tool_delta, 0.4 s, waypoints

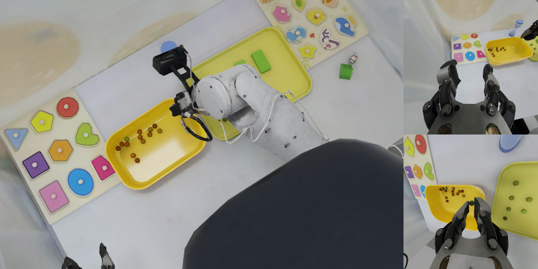R -56 932 245, -46 88 12, 79 34 52, 11. L -227 839 -84, -36 34 87, 92 0 39, 54. Camera 1025, 0 98 19, 100 0 0

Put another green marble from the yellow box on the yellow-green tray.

R528602499498493475489 L500500500500500500501
